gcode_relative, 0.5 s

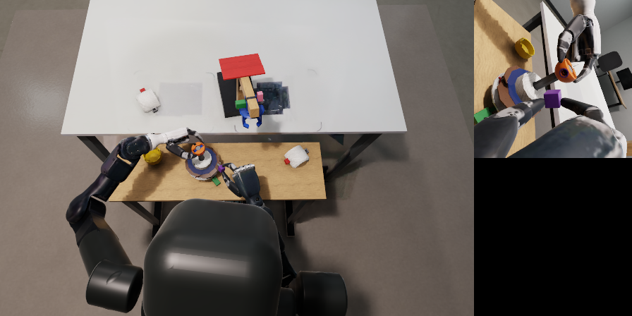R 365 20 106, 56 77 -32, 58 -9 81, 16, tips -1 93 167, 6 134 172, -6 102 117, -26 105 118, -44 107 116. L 435 108 102, -28 -81 -52, 94 -33 0, 46, tips -6 74 182, -5 141 187, 9 98 122, 27 101 123, 45 104 119. Camera 12 -37 1085, 37 1 -93, 4 -100 0

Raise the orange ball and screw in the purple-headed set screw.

T1 G91 G1 X8.2 Y24.1 Z-2.3 A5.9 B-0.7 C1.4 S0.0
T2 G91 G1 X0.0 Y0.0 Z0.0 A0.0 B0.0 C0.0 S30.2
